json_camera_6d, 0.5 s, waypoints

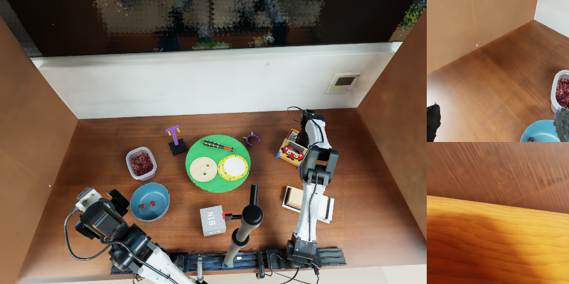R 429 48 1147, 9 57 82, -45 75 -48, 19. L -351 192 688, -70 -20 69, 61 -67 42, 90. Camera 1012, -2 -55 -83
{"right": {"position": [0.429, 0.048, 1.147], "rotation": [0.888, 0.325, -0.326, -0.451, 0.754, -0.477], "gripper": 0.019}, "left": {"position": [-0.351, 0.192, 0.688], "rotation": [-0.372, -0.718, -0.589, 0.615, -0.666, 0.423], "gripper": 0.090}}

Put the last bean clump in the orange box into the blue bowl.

{"right": {"position": [0.428, 0.013, 1.109], "rotation": [0.887, 0.336, -0.317, -0.451, 0.780, -0.435], "gripper": 0.016}, "left": {"position": [-0.351, 0.192, 0.688], "rotation": [-0.372, -0.718, -0.588, 0.614, -0.665, 0.424], "gripper": 0.090}}
